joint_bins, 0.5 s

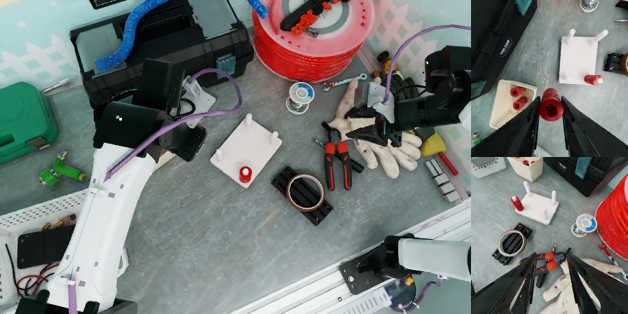R joints -28 85 67 -65 -43 -80, 294 -331 160, 40 56 -73, 81 -58 0, 46. L joints -35 127 129 -70 6 21, 405 -3 167, 23 -31 -92, -84 -54 -3, 30. Camera 142 11 753, 29 -13 -95, -39 -92 0

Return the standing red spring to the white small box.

128 128 128 128 128 128 125 153 129 128 117 131 174 45
